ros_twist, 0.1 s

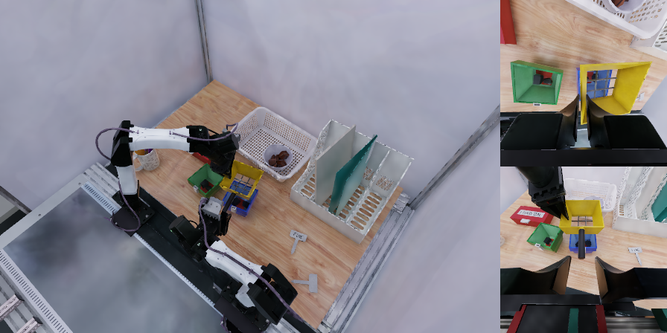R 151 -66 196, 94 23 -25, 24 -97 0, 49. L 295 32 169, 41 -13 -91, 24 -94 24, 9. Camera -169 -454 1235, 43 35 -84, 63 -78 0

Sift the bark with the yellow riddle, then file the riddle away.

right_twist: {linear: {x: 0.050, y: 0.017, z: -0.028}, angular: {x: 0.00, y: 0.00, z: 0.00}}
right_gripper: {position: 0.049}
left_twist: {linear: {x: 0.000, y: 0.000, z: 0.000}, angular: {x: 0.00, y: 0.00, z: 0.00}}
left_gripper: {position: 0.000}
